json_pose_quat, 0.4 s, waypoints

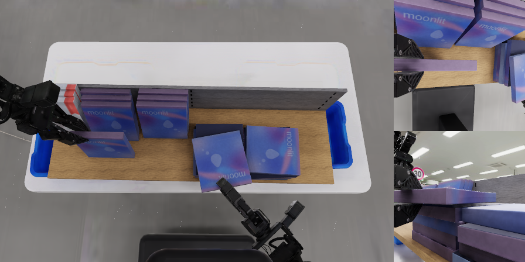R 269 -62 184, 75 66 0, -1 1 -100, 18. L 381 314 265, -11 -50 -86, -99 0 12, 18. Camera 165 3 1002, 30 1 -95, 2 -100 0
{"right": {"position": [0.269, -0.062, 0.184], "rotation": [0.646, -0.643, 0.296, -0.288], "gripper": 0.018}, "left": {"position": [0.381, 0.314, 0.265], "rotation": [0.225, 0.691, -0.672, 0.142], "gripper": 0.018}}

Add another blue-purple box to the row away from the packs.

{"right": {"position": [0.272, -0.099, 0.187], "rotation": [0.679, -0.678, 0.197, -0.202], "gripper": 0.000}, "left": {"position": [0.381, 0.315, 0.265], "rotation": [0.225, 0.695, -0.668, 0.142], "gripper": 0.000}}
